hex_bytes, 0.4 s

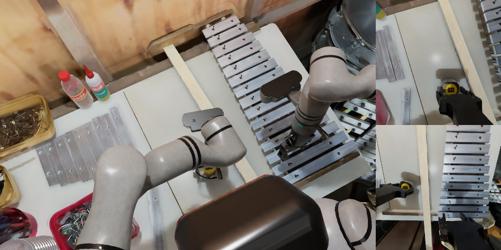R 277 767 164, 12 97 -22, 87 0 49, 54. L 61 857 138, 0 100 0, 98 0 18, 63. Camera 907, 0 96 29, 100 0 0

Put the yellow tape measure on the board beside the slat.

8008008008008008002447EF7A55BE800806803000
